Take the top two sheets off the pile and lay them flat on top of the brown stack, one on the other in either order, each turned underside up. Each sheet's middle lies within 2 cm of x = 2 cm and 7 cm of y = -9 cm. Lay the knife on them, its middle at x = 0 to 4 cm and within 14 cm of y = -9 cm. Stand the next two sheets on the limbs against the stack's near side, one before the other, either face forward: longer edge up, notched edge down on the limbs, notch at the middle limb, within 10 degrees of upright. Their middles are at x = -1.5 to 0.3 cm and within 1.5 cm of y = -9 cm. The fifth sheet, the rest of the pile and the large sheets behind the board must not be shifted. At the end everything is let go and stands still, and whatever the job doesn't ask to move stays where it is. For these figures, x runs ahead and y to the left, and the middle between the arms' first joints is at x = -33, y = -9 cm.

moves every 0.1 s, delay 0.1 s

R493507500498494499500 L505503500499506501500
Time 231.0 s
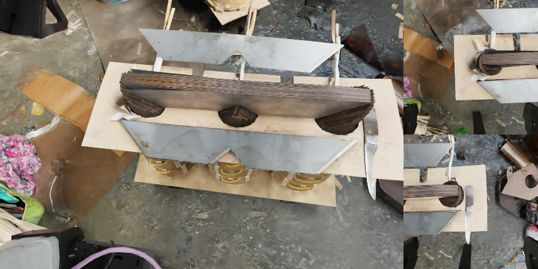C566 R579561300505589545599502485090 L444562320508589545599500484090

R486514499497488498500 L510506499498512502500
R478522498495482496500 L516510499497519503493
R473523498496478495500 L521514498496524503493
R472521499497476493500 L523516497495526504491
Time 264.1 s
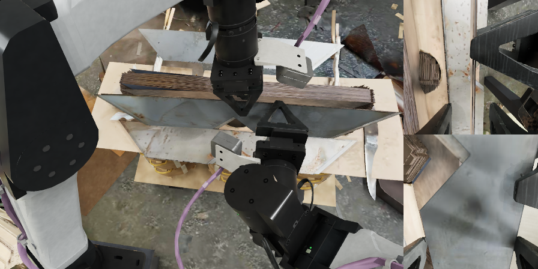C566 R527605304514528595501404528075 L513600308513595471487473405028

L501496500501500499486
L501496500501500499488
L501496500501500499490
L501497500501500499493
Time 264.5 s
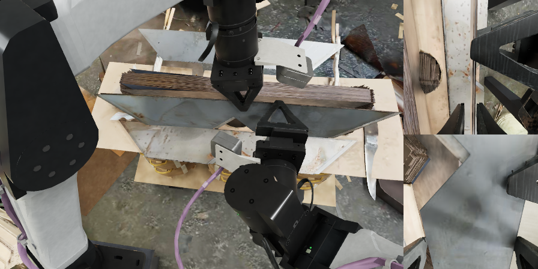C566 R526605304514528595502404528075 L513600308513595471487473405010

L501497501502500499495
L501497502
L501497502
L501497502
R500501499499500499516 L501497502
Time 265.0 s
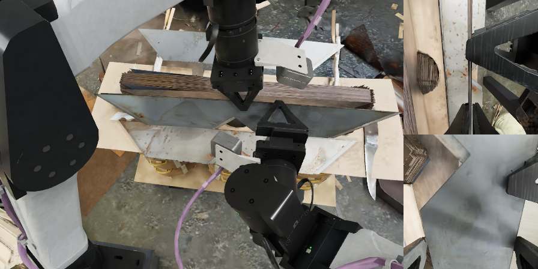C566 R527605304514528595502404528075 L513599307513595470487472405003

R500501499499500499516 L501497502
R501502499499500498511 L500497501
R503509499497500495500 L498496499
R504513498495500493500 L497496498
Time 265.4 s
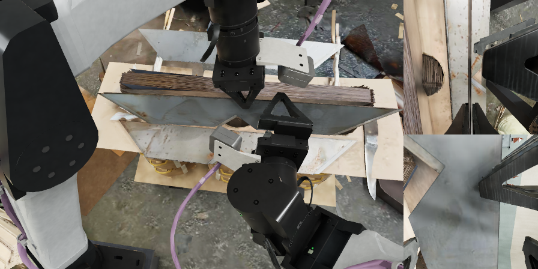C566 R526602305512525596508403524089 L514600308514595472487474404003

R504515497494500492500 L497495497
R504512482493500491500 L497495497
R504509469492500491500 L497495497
R512510464485499491500 L497495497
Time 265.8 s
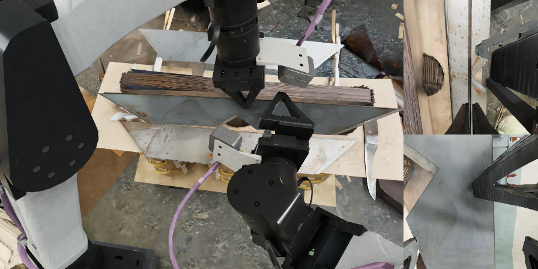C566 R525600303511524596511403523089 L514600308514595473487474404003

R524515467479501489500 L497495497
R537525473471502486500 L497496497
R541535475465500485500 L497496497
R543541476461498484500 L497498498
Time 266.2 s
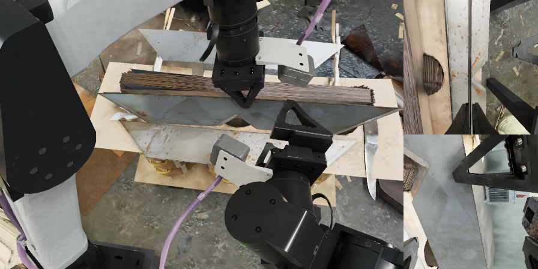C566 R525594297507530595519406528089 L514599308515595473487475404003

R542542474459496486500 L498499498
R538541472458494488500 L496502506503500503498
R536539470458492490500 L494504513507499505498
R533537468457490491500 L496496520514499504498
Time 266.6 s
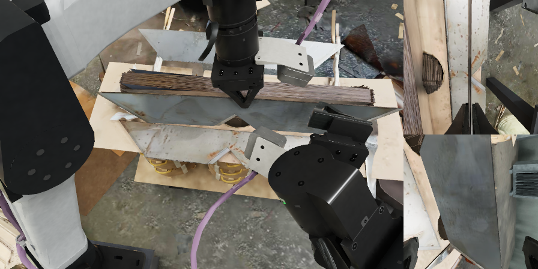C566 R539597295511555583521417552089 L513599308513596474487475404003

R530535466457489493500 L500487525520499501498
R527534464456488495500 L505479528526499497498
R524533462456487497500 L508475529529499494498
R522532460456486499500 L509479529530499494498
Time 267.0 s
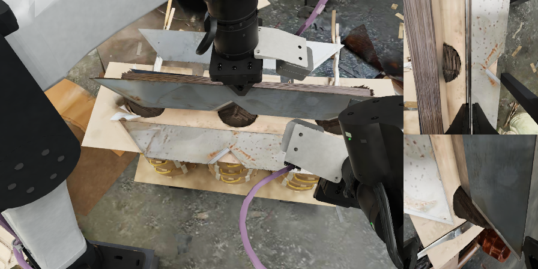C566 R550599293511575565523434572089 L513595313512599490488492401003

R520531458455486501500 L510484531530498494498
R517528458458486503500 L511488532531498495498
R514525458460487504500 L511489533532497494498
R504522461467488504500 L512485533533497493498
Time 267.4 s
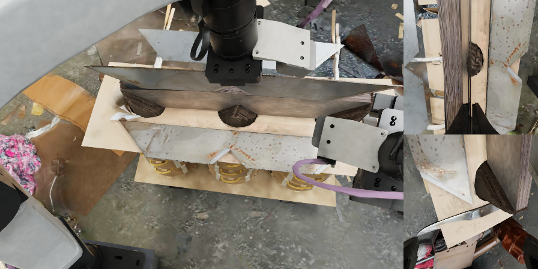C566 R559602290510589545522454586089 L513591315515598511487513402003

R496517464475489504500 L513481533535497492498
R492515467480490504500 L514477534536497491498
R492514469482492503500 L515475534536496490498
R493513471483494503500 L515474535537496489498
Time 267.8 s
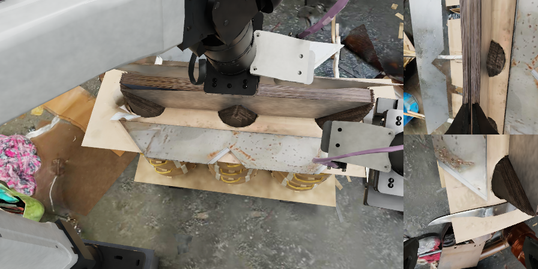C566 R562604288507595532518467593089 L513590317518592534487536408003

R494513471484495503500 L516472535538495488498
R494513472484495503500 L515471532539495488498
R494512472484495503500 L515468531539495488498
R495512472484495502500 L515465529540495487498
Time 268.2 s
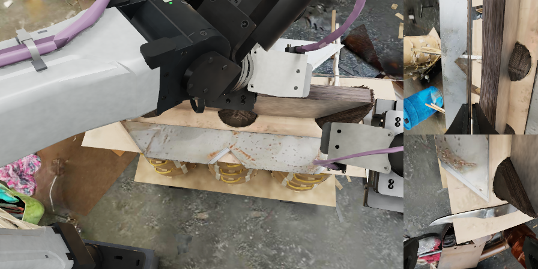C566 R562605287506595531517468593089 L513590319521581555489558419003

R495512472484495502500 L515463528541494486498
R495512473484495502500 L513459525541494484498
R495512473485495502500 L512455523542493483498
R495512473485495502500 L510454521541493482498
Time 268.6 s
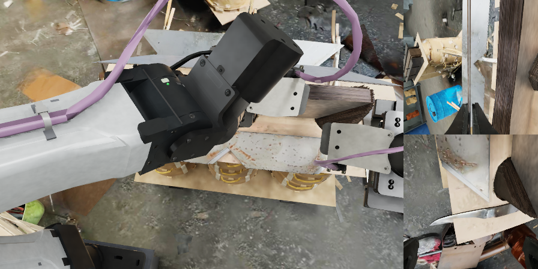C566 R561605287506595531517468593089 L514592320525563573490577437003

R495512473485495502500 L508454518540492482498
R495512473485495502500 L505455515537493482498
R495512473485495503500 L503456512536492482498
R495512474485496502500 L502460511533492481498
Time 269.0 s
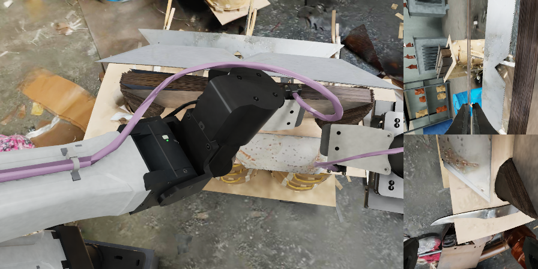C566 R561605286505595530516470594089 L514592320529538588494592462003

R497510477487498502500 L501465509531492481498
R498509479488499501500 L499470507527493480498
R498508480489499501500 L497473506525494478498
R498508481490499501500 L497484505519494481498
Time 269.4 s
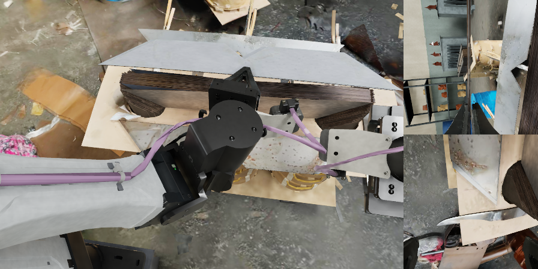C566 R561606285504596527515473595089 L515594321530519594498598481003

R498507481490499501500 L497495505514495485498
R498507481490499501500 L497505504510495489498
R498507481490499501500 L497500504508496490498
R498507481490499501500 L496502504507496492498
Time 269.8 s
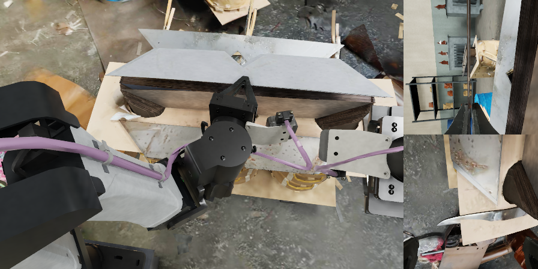C566 R561606285504596527515473595089 L515601321529513595499599486003

R498507481490499501500 L496501504506496493498
R498507483491499501500 L497504504505496494498
R498505487493499501500 L496505504505496495498
R499504491495499501500 L496500504505496494498
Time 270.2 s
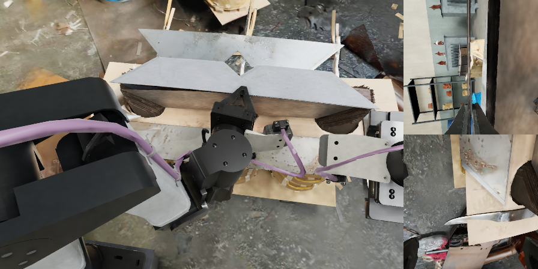C566 R560607283504597523514477596089 L515607321529515594496599485003

R499503493496499501500 L496496504506496493498
R500502494497500500500 L496496504505496494498
R500502495 L496498504505496496498
R500502495 L495500504504496497498
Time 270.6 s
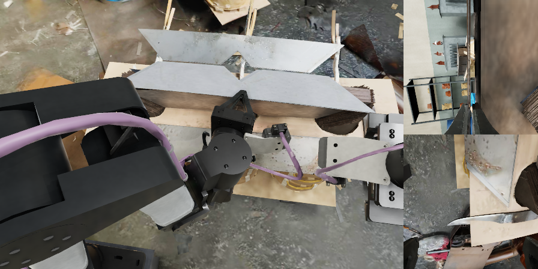C566 R560607282503598521514479597089 L514611321529516594496599485003

R500502495 L495502504503496498498
R501502495 L495505504503496499498
R501502495 L495506503503496500498
R501502495 L495505503503496501498
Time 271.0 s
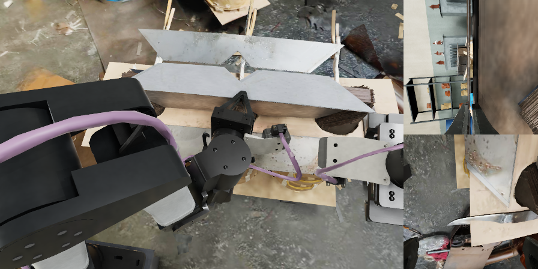C566 R560607282503598521514479597089 L515612321529515595497599485003

R500502495 L495503504502496501498
R500502495 L495504503502496501498
R501502495 L495504503502496501498
R501502495 L495504503502496501498
R501502495 L495503503502496501498
R500502495 L495504504502496501498
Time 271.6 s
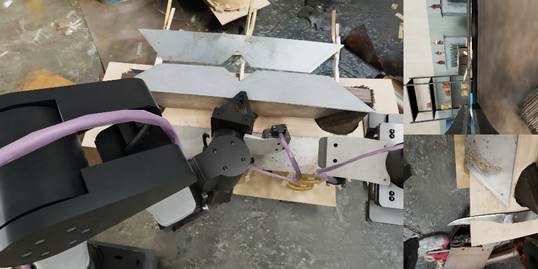C566 R560607282503598521514479597089 L515612321529515595498599485003

R500502495 L494503503502496501498
R501502495 L495503503502497501498
R501502495 L495503503502497501498
R501502495 L495503503502497501498
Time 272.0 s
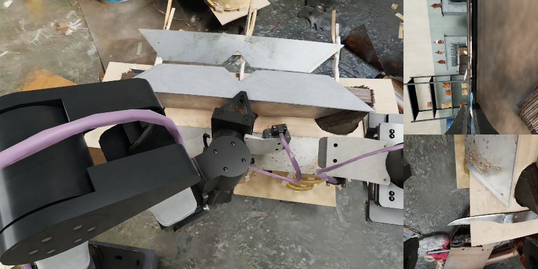C566 R560607282503598521514479597089 L515612321528514595498599486003

R500502495 L495503502501497501498
R500502495 L495503502501497501498
R500502495 L495503502501497501498
R501502495 L495503503501497502498
R501502495 L495503504501497502498
R501502495 L495503505501497501498
R501502496 L496503505501497501498
R501501496 L497503506501497501498
R501501496 L497503506501497501498
R500502496 L497503506501497501498
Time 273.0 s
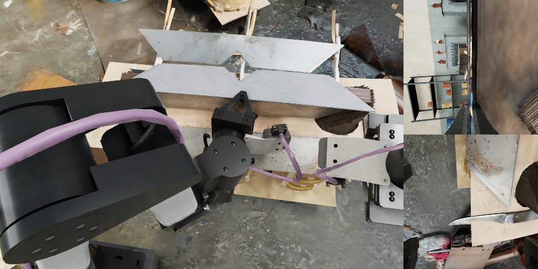C566 R560607282503598521514479597089 L515612321528514595498599486003

R500501496 L496503505501498501498
R501501496 L496503505501498501498
R501501497 L496503505501498501498
R501501497 L496503505501498501498
R501501497 L496503505501498501498
R501501497 L496503504501498501498
R500501497 L496503504
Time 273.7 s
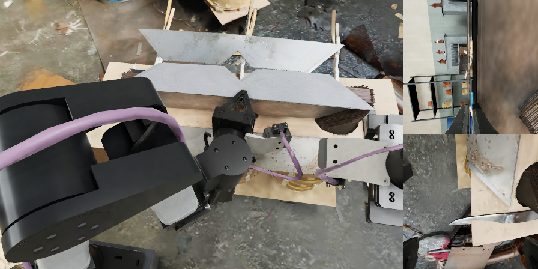C566 R560607281503598520514479597089 L515612322528514595498599486003

R500501497 L496502502
R501501497 L497502502
R501501497 L497502502
R501501497 L497502501
R501501497 L497502501
R501501497 L497502502
R500501497 L497502502
R500501497 L497502501
R501501497 L497502502
R501501497 L496502502
R501501497 L498503501
R501501497 L500503500499498501498
R501501497 L500503500499498501540
R500501497 L499503500499498502540
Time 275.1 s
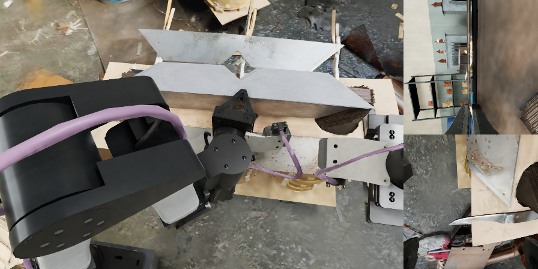C566 R560607281503598520514479597089 L515611322527513595499599487008

R500501497 L498508498498499503531
R501501497 L498521496495501508506
R501501497 L498522496495501508500
R501501497 L498523496494501509500
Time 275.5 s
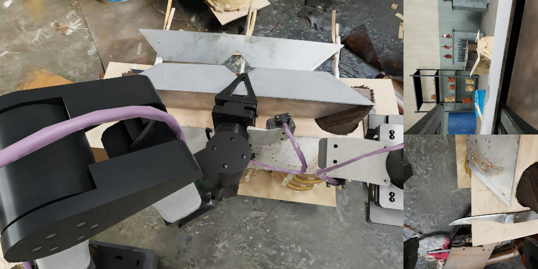C566 R560607281503598520514479597089 L515607323525507597505600491044

R500501497 L498524496494501509500
R501501497 L498524496494501509500
R501501497 L496523490493502509500
R501501497 L494524484492502509500
R500501497 L491523475492501509500
R500501497 L487522467493501508500
R501501497 L485531470488502513500
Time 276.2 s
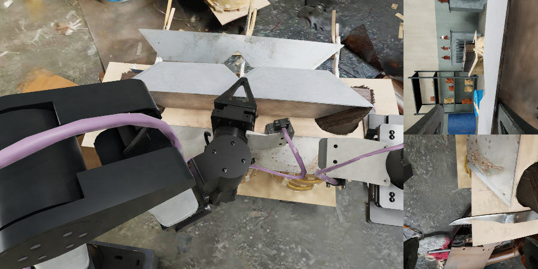C566 R560607281503598520514479597089 L515607321526509596503599490045

R501501497 L483528481486501513500
R501501497 L481513488484500510500
R501501497 L479506489483501508500
R501501498 L473501486480502508500
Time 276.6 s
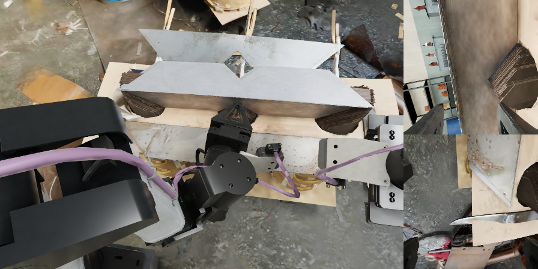C566 R560607281503598520514480597089 L511615313526526593486596477045

R501501498 L469503483476503509500
R501501498 L468503481473503508500
R501501498 L469502479471503507500
R500501498 L476496483470502504500
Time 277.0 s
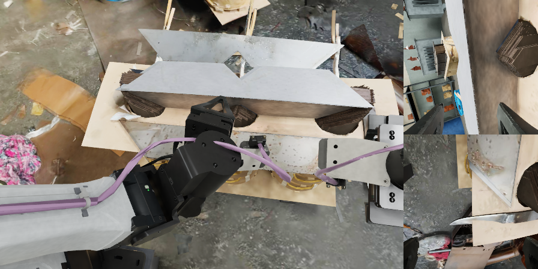C566 R560607281503598520514480597089 L504608312527539588484592464045

R500501498 L482490487471502501500
R501501498 L484493489470501502500
R501501498 L484497488469502503500
R488504504496500500500 L484500486469502504500
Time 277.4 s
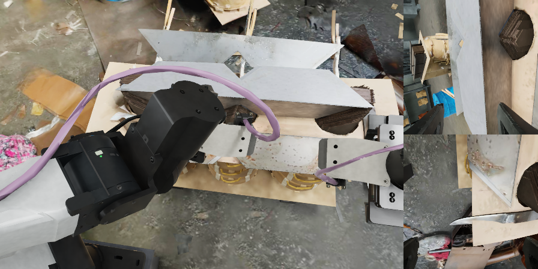C566 R560607281503598520514480597089 L498600312527560575484580441045

R474507510494500501500 L485499485469501503500
R476506510495500500500 L490503484476502502500
R475506513496503500500 L491505485477502502500
R473504516497505500500 L490504485478501503500
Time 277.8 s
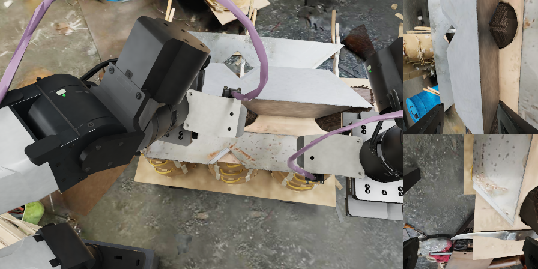C566 R554610283501599514510486599089 L494596312525575561484566426045

R469505518497504500500 L491499490479501502500
R467507519495504500500 L492494491480501501500
R466507519496505500500 L491495490479502502500
R467507519496504500500 L491496489480502502500
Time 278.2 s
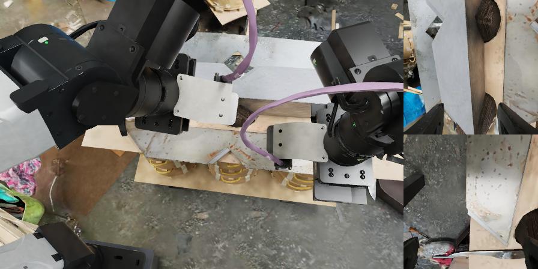C566 R543612288501600507510493599089 L490595312522586545484549414045

R465509518496504501500 L491495488479502503500
R465511518495504501500 L490494487477502503500
R468510515495504501500 L491494487479502502500
R474516514496503501500 L489493486477502502500
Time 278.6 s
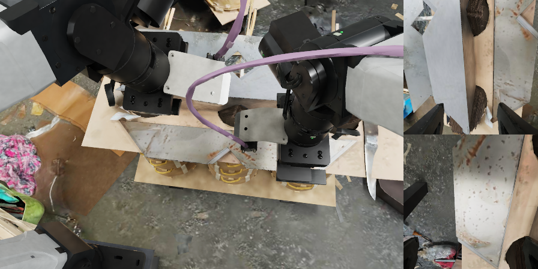C566 R532615295502600502511498599089 L487591313520593530484533407045

R479521511496503501500 L487493484474502503500
R486518508497502501500 L491495485478502502500
R491520506 L491494486479502502500
R495519506 L491494485479502502500
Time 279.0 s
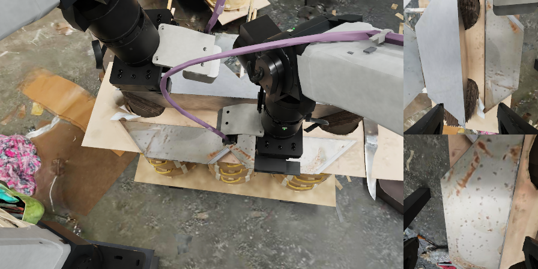C566 R527620298502600498512502599089 L484589315518597516485518403045

R497519505 L492492489481501501500
R499519501 L495494493485500500500
R500516497 L497497492488500500500
R501513497 L500497494490500499500
